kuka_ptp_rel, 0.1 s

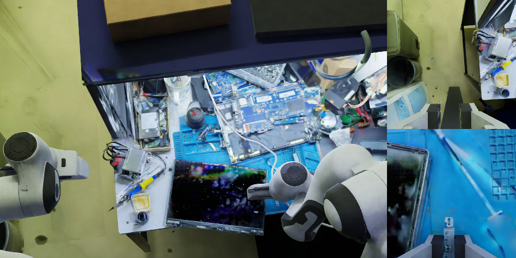R joints 19 20 -2 -161 -34 181 96, 306 -245 14, 0 0 -100, 0 -100 0, 10. L joints 11 -38 -11 -158 -6 121 50, 335 394 303, 0 3 -100, 0 -100 -3, 19. Camera 10 44 1548, 33 -2 -94, -7 -100 0

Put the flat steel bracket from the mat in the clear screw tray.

R: PTP_REL {A1 -0.97, A2 -3.26, A3 0.65, A4 -1.59, A5 -0.18, A6 0.20, A7 -0.26}
R: GRIP(6.7)
L: GRIP(20.1)
